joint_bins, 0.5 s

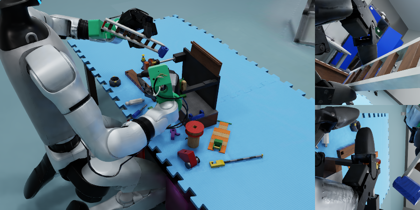R joints -14 -30 27 13 28 -11 28, 254 -31 175, -50 86 -9, 81 50 31, 12, tips 8 76 123, 5 97 116, -42 46 51. L joints -39 48 -51 10 -7 -39 28, 290 8 261, -5 -93 -35, -35 35 -87, 31, tips -6 -69 129, -7 -108 124, -46 -48 60. Camera -94 -681 655, 41 67 -62, 85 -53 0

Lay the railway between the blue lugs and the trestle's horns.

133 122 134 94 100 133 97 127 126 117 131 126 137 131 128 128 128 137 108 145 121 138 150 174 0 128 128 128 128 128 128 128 128 128
